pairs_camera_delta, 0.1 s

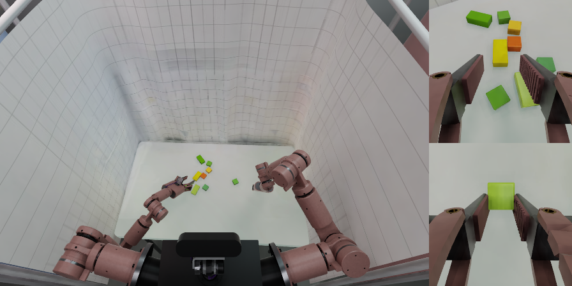R 251 256 1367, 7 24 97, 99 14 -10, 27. L -141 208 1381, 44 -16 88, 82 47 -33, 42. Camera 1340, -1 -55 -83

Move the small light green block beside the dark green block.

R: position x=-53 y=+4 z=+9 rotation rx=+1.4 ry=-5.0 rz=-8.4 grip=-10 | L: position x=+0 y=+0 z=+0 grip=+1
